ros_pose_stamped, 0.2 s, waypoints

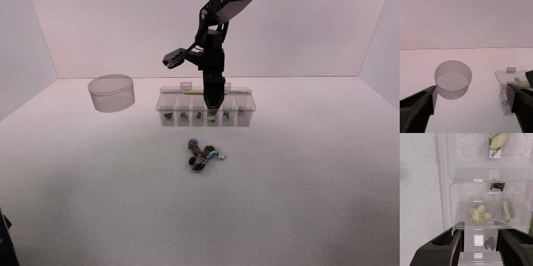R 411 -15 51, 1 0 -100, 100 1 1, 26. L 270 268 335, 90 -12 -42, -9 -99 10, 69. Camera -101 11 337, 81 1 -59, 1 -100 -1
right_pose: {position: {x: 0.4107, y: -0.0148, z: 0.0512}, orientation: {x: 0.705, y: 0.710, z: 0.002, w: 0.005}}
right_gripper: {position: 0.0264}
left_pose: {position: {x: 0.2700, y: 0.2681, z: 0.3355}, orientation: {x: 0.843, y: -0.012, z: 0.534, w: 0.064}}
left_gripper: {position: 0.0688}

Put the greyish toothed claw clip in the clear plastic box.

right_pose: {position: {x: 0.4090, y: -0.0176, z: 0.0639}, orientation: {x: 0.708, y: 0.706, z: -0.002, w: 0.003}}
right_gripper: {position: 0.0252}
left_pose: {position: {x: 0.2701, y: 0.2682, z: 0.3354}, orientation: {x: 0.843, y: -0.013, z: 0.534, w: 0.064}}
